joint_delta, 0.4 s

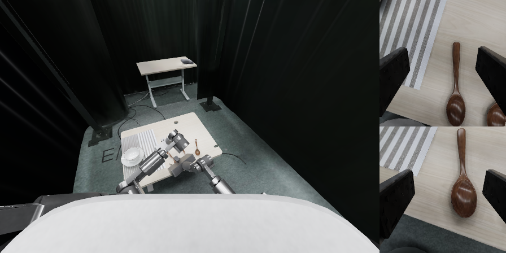R joints 121 -106 -124 -61 10 53 -6, 479 109 95, 50 45 -74, 67 -74 0, 61. L joints -110 -114 132 -73 31 102 -82, 557 179 156, 33 30 -89, 67 -74 0, 60. Torso joints 257. Base. Camera 61 1 903, 69 0 -72, 0 -100 0

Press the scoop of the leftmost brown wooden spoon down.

R500500500500500500500499 L500500500500500500500499 B513500488
